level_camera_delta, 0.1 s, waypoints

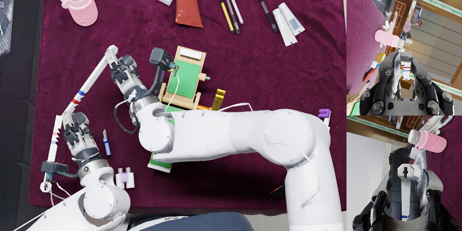R -144 1068 411, -48 16 86, 36 93 3, 51. L -258 1116 273, -46 16 87, -37 -93 -2, 18. Camera 1326, 0 97 24, 100 0 0

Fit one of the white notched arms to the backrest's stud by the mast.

R496503507500500500501 L500500500500500500482
